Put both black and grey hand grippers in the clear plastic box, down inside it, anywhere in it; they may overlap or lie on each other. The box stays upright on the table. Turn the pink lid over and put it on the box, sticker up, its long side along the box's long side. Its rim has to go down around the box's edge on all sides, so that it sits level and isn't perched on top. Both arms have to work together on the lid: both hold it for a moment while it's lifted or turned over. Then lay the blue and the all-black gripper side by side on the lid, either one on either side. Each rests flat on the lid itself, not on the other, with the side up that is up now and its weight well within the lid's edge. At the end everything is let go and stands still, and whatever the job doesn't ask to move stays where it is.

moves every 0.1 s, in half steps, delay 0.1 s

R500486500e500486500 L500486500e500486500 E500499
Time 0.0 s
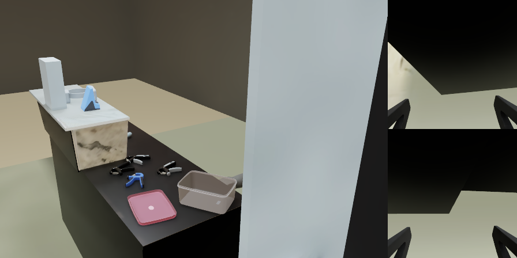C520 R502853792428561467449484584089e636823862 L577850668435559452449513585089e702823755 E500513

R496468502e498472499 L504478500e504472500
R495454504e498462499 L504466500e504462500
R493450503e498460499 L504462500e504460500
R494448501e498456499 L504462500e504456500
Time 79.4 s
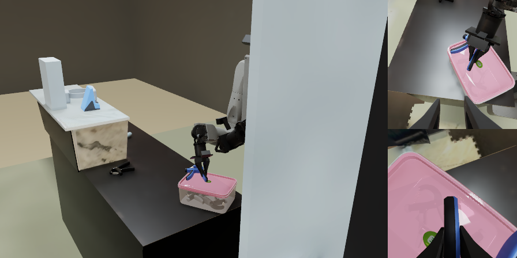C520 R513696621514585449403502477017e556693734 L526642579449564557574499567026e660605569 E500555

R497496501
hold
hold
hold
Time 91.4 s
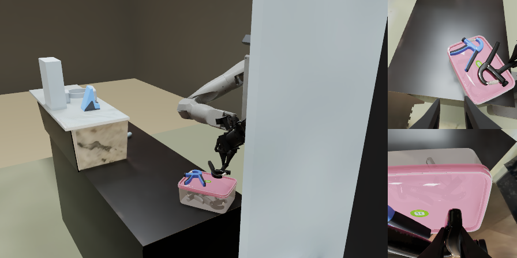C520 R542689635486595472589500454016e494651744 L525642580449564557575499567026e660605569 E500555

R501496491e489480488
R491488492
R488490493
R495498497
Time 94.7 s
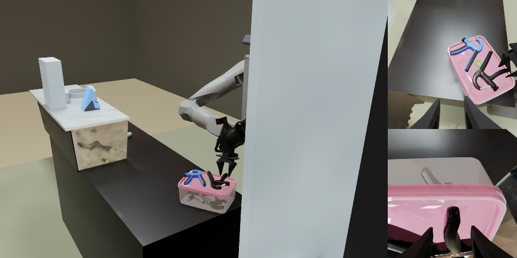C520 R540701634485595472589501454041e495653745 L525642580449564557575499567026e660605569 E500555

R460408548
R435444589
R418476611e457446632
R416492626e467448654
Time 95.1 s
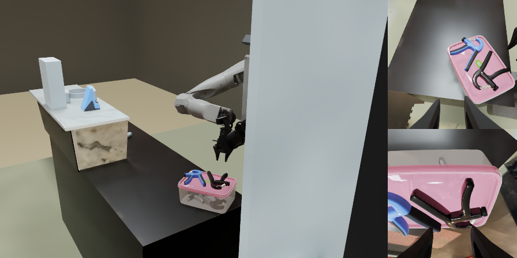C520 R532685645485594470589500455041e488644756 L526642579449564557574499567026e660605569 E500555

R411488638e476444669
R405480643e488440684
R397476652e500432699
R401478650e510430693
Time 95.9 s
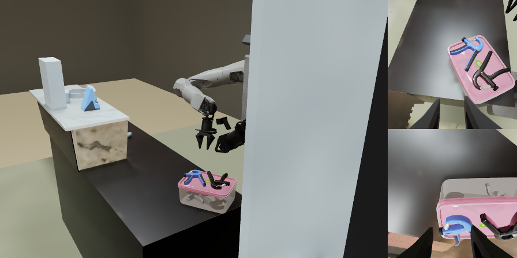C520 R512682678486595471589499455041e487630796 L526642579449564557574499567026e660605569 E500555

R468492546e513474555
R487498518
hold
R504500498
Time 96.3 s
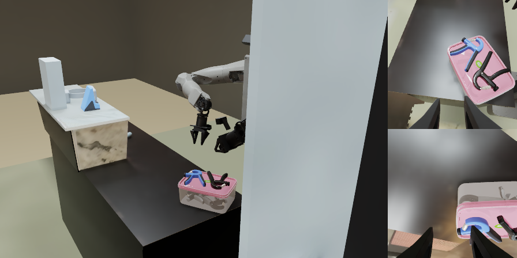C520 R507680685485595472588500453041e489625806 L525642580449564557575499567026e660605569 E500555

hold
hold
hold
hold
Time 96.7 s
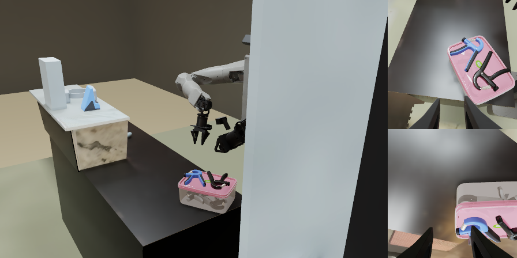C520 R508680685485595471588500453041e489625806 L525642580449564557575499567026e660605569 E500555

hold
hold
hold
hold
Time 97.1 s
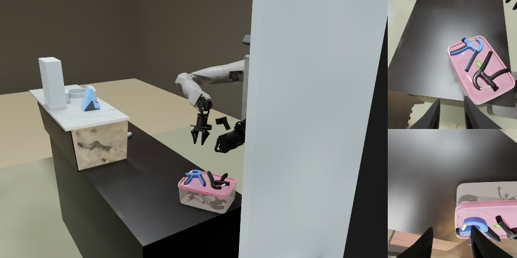C520 R508680685485595471588500453041e489625806 L525642580449564557575499567026e660605569 E500555

hold
hold
hold
hold
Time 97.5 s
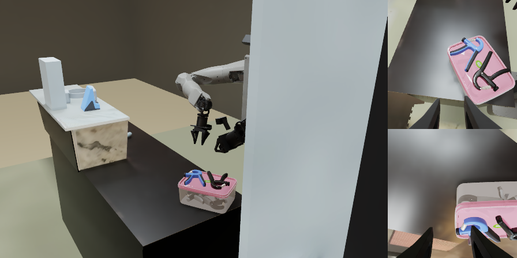C520 R508680685485595471588500453041e489625806 L525642580449564557575499567026e660605569 E500555

done
